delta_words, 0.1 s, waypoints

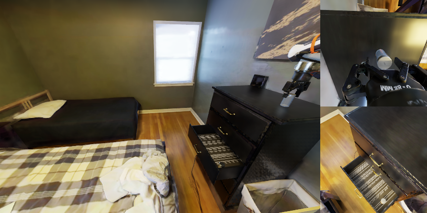R 859 268 660, -1 100 -2, -99 -1 -13, 88. Camera 333, 0 46 89, 100 0 0

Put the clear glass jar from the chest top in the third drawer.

R left 5 down 8 tipaway 1 close 1
